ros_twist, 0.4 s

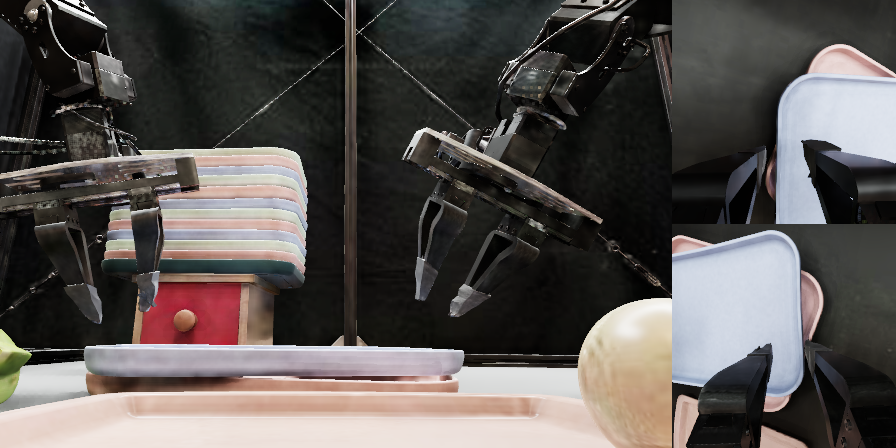R 36 -64 70, 35 45 -82, 20 -89 -41, 24. L 31 183 61, 22 -23 -95, 25 -93 28, 24. Camera -310 15 36, 97 1 26, 0 -100 1

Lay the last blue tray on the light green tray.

right_twist: {linear: {x: -0.001, y: 0.000, z: 0.000}, angular: {x: 0.01, y: -0.01, z: 0.01}}
right_gripper: {position: 0.024}
left_twist: {linear: {x: 0.001, y: 0.001, z: 0.000}, angular: {x: 0.00, y: 0.00, z: 0.00}}
left_gripper: {position: 0.025}
